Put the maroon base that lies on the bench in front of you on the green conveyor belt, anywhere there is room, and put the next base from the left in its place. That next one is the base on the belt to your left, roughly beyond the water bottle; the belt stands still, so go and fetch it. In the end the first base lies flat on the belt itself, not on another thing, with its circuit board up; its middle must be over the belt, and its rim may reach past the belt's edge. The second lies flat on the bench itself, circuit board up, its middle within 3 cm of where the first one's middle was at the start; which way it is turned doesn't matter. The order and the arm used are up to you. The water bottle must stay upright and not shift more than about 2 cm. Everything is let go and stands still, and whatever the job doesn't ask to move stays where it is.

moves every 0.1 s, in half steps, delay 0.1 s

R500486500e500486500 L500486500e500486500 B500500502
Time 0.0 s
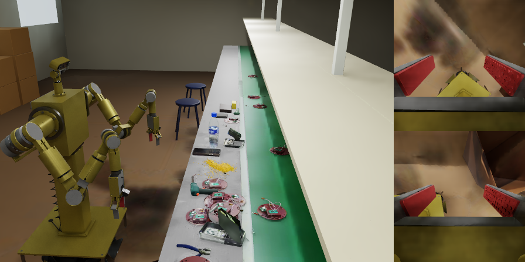C520 R413731595501600499492499400085e367701588 L428732811502600500560499420084e382701793 E500528

R502470496e500470498 L504468502e502470500
R504464496e496462498 L506462500e498462502
R500462496e494458498 L502460500e496458502
R502464496e490458499 L504462502e492458503
R502462496e490456501 L502460502e492454503
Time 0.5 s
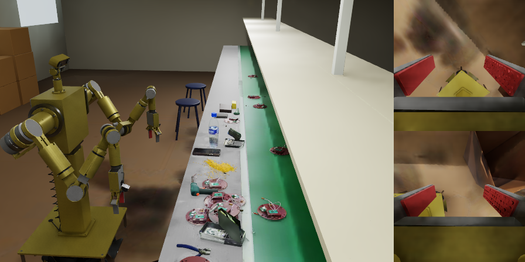C520 R413724596501600499493499400084e369696588 L427726811501600500561499420084e383696793 E500528

R502462496e494458498 L502460502e496458502
R500462496e496460498 L502460500e498460502
R502464494e492460499 L506460500e496458502
R502462496e492456499 L504458502e494456502
R500462496e496460498 L502460502e498458502
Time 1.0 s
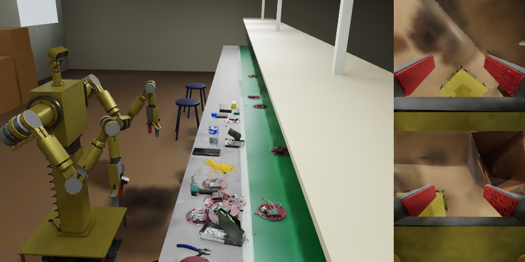C520 R413715596500600499493499400084e368687588 L427717811501600500561499420084e383687793 E500528

R502464494e492460501 L504462502e494458502
R502462496e492456499 L502460502e492456503
R500462496e494458498 L502460500e496458502
R502464494e490458501 L504462500e492458503
R502462496e490456501 L504460502e492454503
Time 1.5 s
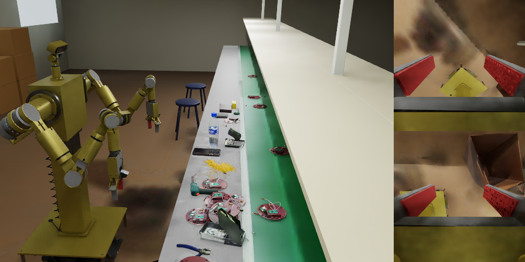C520 R413705596501600499493499400084e369678588 L427707811501600500561500420084e383678792 E500528

R500462496e494458498 L504460502e496458502
R500462496e496460496 L502460502e498460502
R502464496e492460499 L504462502e494460502
R502462496e492456501 L502460500e494456502
R502462496e496460498 L502460500e498458502
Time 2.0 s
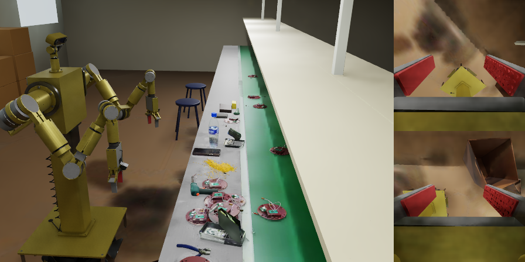C520 R413697596501600499493499400084e368669588 L427700811501600500560500420084e383669793 E500528

R500462494e500462496 L502460502e502460502
R502464496e496462498 L506460502e498460502
R502462496e494458498 L504458502e498456502
R504464496e492458499 L504462500e492458503
R502462496e490456501 L502460500e492456503
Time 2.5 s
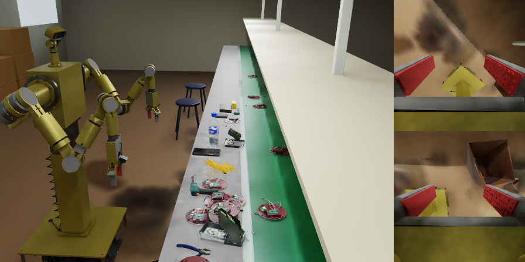C520 R413689596501600500493500400084e369661588 L427691811501600500560499420084e383661792 E500528

R500462494e494458500 L502460502e494458502
R500462494e496460498 L504460502e498460502
R502464496e492460499 L506462502e494458502
R502462496e492456499 L502460502e494456502
R502462496e496458498 L502460500e496460502
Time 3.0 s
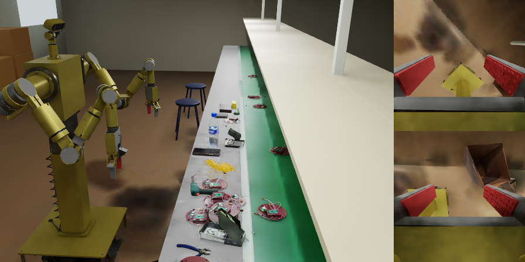C520 R413680596500600499493499400084e368652588 L427682811501600500560499420084e383652793 E500528

R502464496e492458499 L504462500e494458502
R500462496e492456499 L502460502e492456503
R500462496e494458498 L502460502e496458502
R502462496e498460498 L502460502e500460502
R504464494e494460498 L504460500e496460502
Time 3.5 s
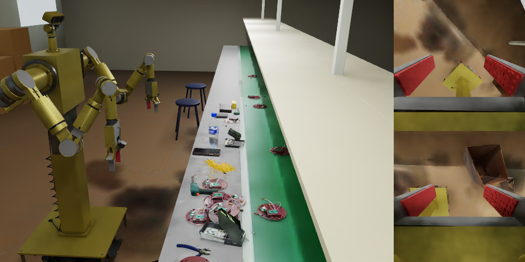C520 R412672596500600499493499400084e368643588 L427674811501600500561499420084e382643793 E500528

R500460496e494458500 L504458502e496456502
R500462496e496460498 L504460502e498460502
R502466496e492460499 L504462500e494460502
R502462496e492456499 L502460500e494456502
R502462496e496458498 L502460502e498458500
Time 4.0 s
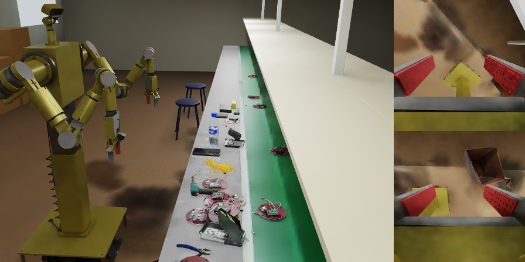C520 R413662596501600499493499400084e368634588 L427664811501600500560499420084e382634793 E500528

R500462496e500462498 L502460502e500460500
R502464496e494462498 L506462500e498460502
R502462496e494458498 L504460502e496458502
R500462494e498460498 L502460502e500460502
R502466494e494462498 L504462500e496462502
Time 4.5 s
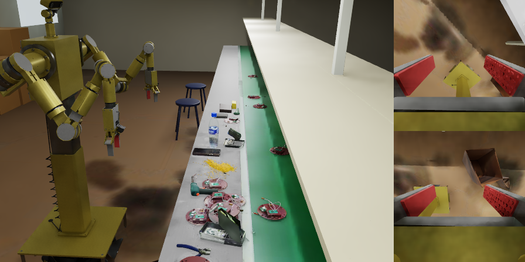C520 R412654596500600499493499400084e368626588 L427656811501600500560499420084e382626793 E500528

R502478496e494472498 L502474502e496472502
R502490496e498488498 L502488502e500488502
R502496496e500496498 L504496502e500496502
R500498496e498498498 L504496502e500496500
R500498496e498498496 L502496500e500496500
R502496496 L504496500
R502498496 L502496502
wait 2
L501510480500512500500
L501518460500522500500
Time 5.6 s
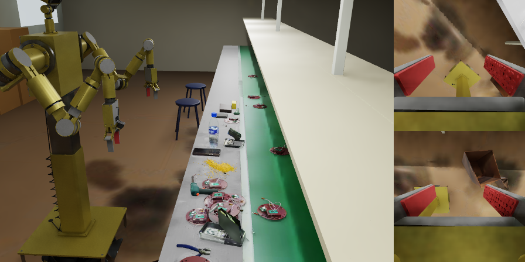C520 R413650596501600499493499400084e368622588 L427653811501600500559499419084e381622792 E500528

L499534432500540502500
L500546408500554502500
L497556392502562502500e464532496
L496558386502566502500e471532510
L496560388502568502500
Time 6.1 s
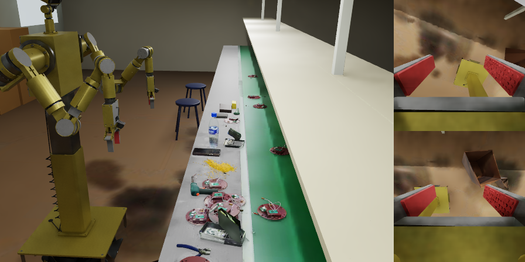C520 R413650595501600499493499400084e368622588 L428663788502600500518500402084e375628789 E500528

L498560386500568502500
L496560386500566504500
L496558386502566502500e513498519
L497556390502566502500e528490526
L499556402502564502500
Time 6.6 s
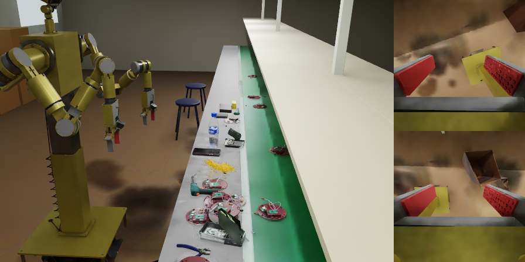C520 R413650595501600499493499400084e368622588 L428679757500600500456500410084e373630789 E500528

L501542418500550500500
L500532436500538500500
L499518460502524500500e533476516
L501508482502510500500e536478528
L506502502
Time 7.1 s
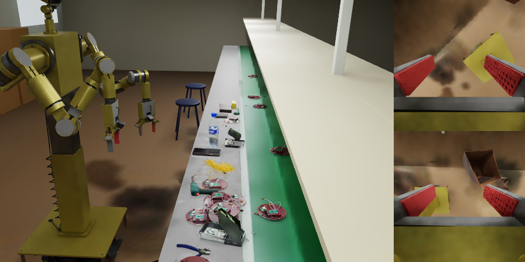C520 R413650595501600499493499400084e368622588 L428689739499600500426499432084e379626790 E500528

hold
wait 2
B505501495
B510501491
B515502487
B518503485
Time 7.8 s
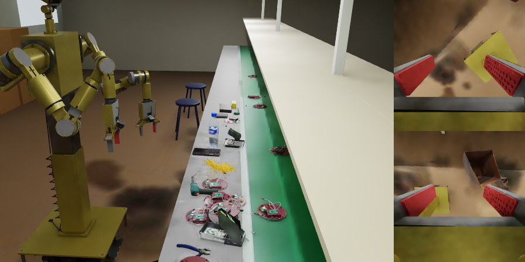C520 R413650595501600499492499400084e368622588 L430689738500600500425500434084e383625791 E500528

B519503483
B520503483
B520503483
B520503483
B519503483
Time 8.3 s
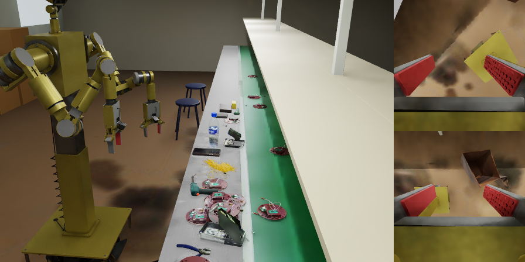C520 R415650592501600499489499401084e370622586 L437689734500600500423500436084e391625788 E500528

B519503482
B519503482
B519503482
B519503482
B519504482
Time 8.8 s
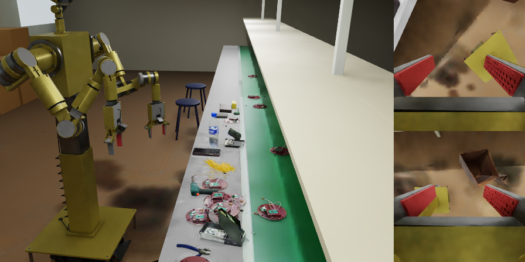C520 R416650588501600499485499401084e371622584 L444689730500600500420500440084e400625786 E500528

B519504483
B520504483
B520503483
B520503483
B519503482
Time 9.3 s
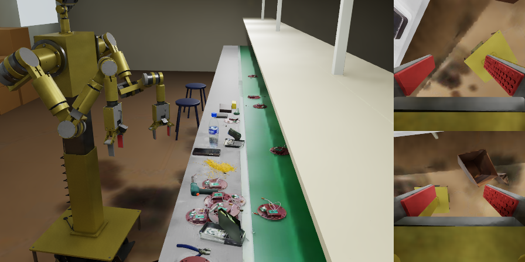C520 R418650584501600499481499402084e372622582 L451689725500600500418500443084e410625783 E500528

B519503482
B519503482
B519503482
B519503483
B519503483
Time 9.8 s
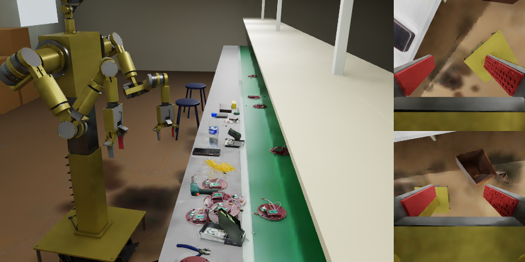C520 R419650581501600499477499403084e373622581 L458689720500600500416500446084e419625779 E500528

B520503482
B520503482
B520503482
B520502483
B519502483
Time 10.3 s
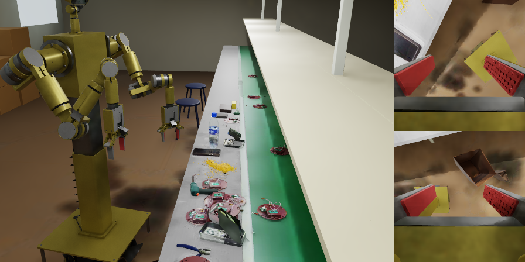C520 R420650577501600499473499404084e374622579 L464689714500600500413500450084e428625775 E500528

B519502483
B519502483
B519502482
B520502482
B520501482
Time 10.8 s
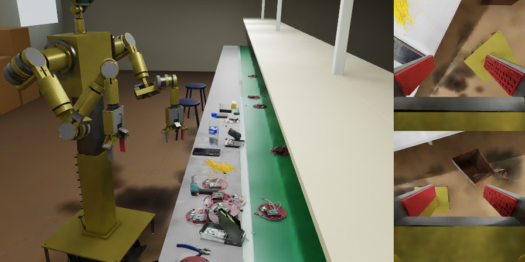C520 R421650573501600499469499405084e375622577 L471689709500600500412500453084e437625771 E500528

B520501482
B520501483
B519502483
B519502483
B519502483
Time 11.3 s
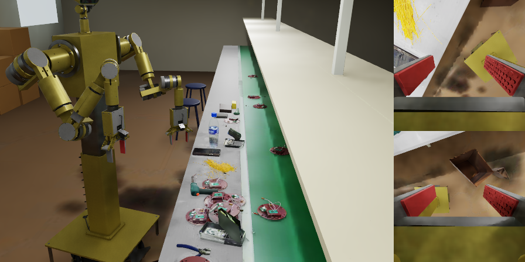C520 R421650569501600499465499406084e376622575 L477689703500600500410500457084e446625766 E500528

B520502482
B520502482
B520502482
B520502482
B520502482
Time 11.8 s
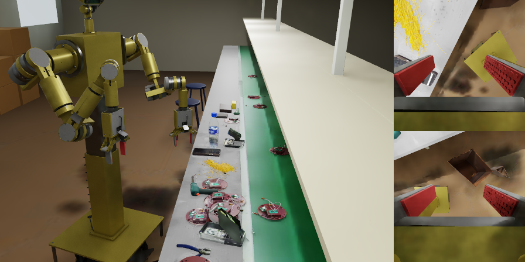C520 R422650566500600499461499408084e377622573 L483689697500600500408500461084e454625761 E500528

B520502483
B519502483
B519502483
B519502483
B519502482
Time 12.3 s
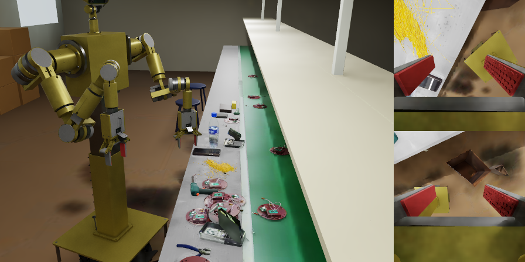C520 R422650562500600499457499410084e377622571 L489689690500600500407500465084e463625756 E500528

B520502482
B520502482
B520502482
B520502483
B520502483
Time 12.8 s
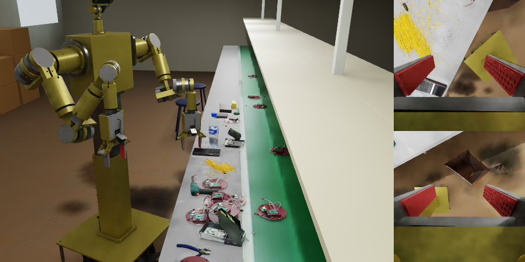C520 R422650558500600499454499411084e378622569 L494689683500600500405500468084e471625751 E500528

B520502483
B519502483
B519502482
B519502482
B520502482
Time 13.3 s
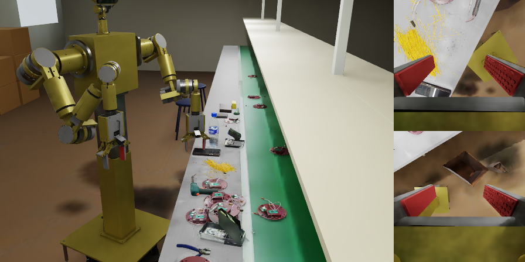C520 R422650554500600499450499413084e379622567 L499689677500600500404500472084e479625745 E500528

B520502482
B520502483
B520502483
B520502483
B520502482
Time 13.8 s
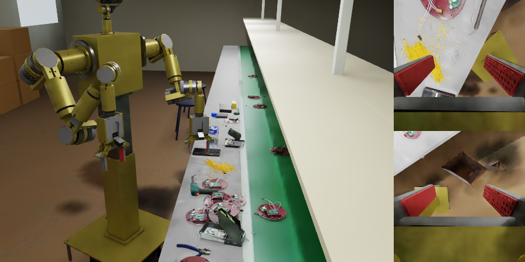C520 R422650550500600499447499415084e379622565 L504689670500600500403500476084e486625738 E500528

B519502482
B519502482
B519502482
B520502482
B520502483
